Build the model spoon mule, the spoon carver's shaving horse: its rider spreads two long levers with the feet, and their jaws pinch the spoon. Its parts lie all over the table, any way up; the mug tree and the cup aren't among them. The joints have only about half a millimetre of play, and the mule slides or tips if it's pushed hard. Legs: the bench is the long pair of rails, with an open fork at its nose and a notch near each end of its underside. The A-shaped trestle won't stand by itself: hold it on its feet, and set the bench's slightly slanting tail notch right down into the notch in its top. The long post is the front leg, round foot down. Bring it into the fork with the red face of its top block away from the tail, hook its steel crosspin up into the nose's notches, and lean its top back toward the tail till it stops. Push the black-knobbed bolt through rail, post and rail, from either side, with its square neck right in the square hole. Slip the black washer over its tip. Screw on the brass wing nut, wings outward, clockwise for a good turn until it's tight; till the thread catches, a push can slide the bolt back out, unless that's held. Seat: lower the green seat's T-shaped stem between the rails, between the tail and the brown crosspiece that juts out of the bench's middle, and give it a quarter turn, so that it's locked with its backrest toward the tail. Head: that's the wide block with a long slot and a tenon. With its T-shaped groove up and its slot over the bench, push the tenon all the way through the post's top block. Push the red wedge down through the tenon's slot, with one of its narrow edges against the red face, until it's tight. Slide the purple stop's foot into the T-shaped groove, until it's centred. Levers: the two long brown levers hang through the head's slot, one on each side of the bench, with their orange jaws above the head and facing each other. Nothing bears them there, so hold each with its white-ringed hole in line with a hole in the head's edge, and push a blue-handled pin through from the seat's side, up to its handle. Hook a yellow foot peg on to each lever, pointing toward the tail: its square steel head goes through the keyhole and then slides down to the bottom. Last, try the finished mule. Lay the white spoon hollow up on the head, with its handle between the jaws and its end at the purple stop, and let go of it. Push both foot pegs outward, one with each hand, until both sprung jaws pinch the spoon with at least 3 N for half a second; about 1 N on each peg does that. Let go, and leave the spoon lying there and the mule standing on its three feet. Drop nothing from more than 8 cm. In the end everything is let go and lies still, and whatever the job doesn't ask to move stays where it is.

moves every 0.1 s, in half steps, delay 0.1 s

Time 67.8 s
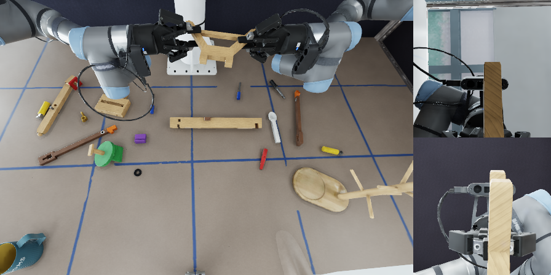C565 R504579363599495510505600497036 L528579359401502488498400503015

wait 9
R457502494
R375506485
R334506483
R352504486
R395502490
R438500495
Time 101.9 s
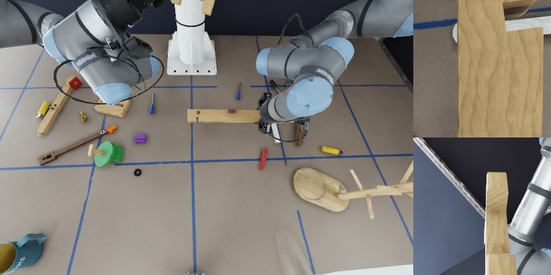C565 R494540361586458529513574566015 L559643339498592540501540408045

R502502501502500501490
R506504500507498504490
R510508499517496509490
R516514499527492515490
R523522499540490522490
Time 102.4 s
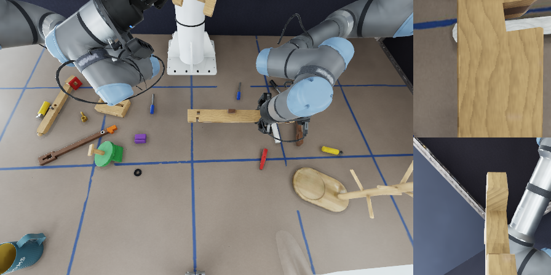C565 R495540362586459529512572568015 L559643339498592540501540408045

R532530501554486526490
R538536501565484531490
R542544502575482534490
R547550503584482538490
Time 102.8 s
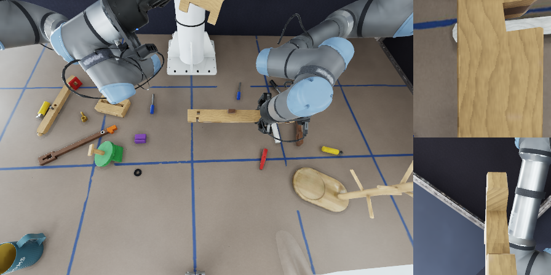C565 R498544362589462525501557582015 L559643339498592540501540408045

R549558504594480541490
R552564505600480543490
R552570507605482544490
R553574509609482543490
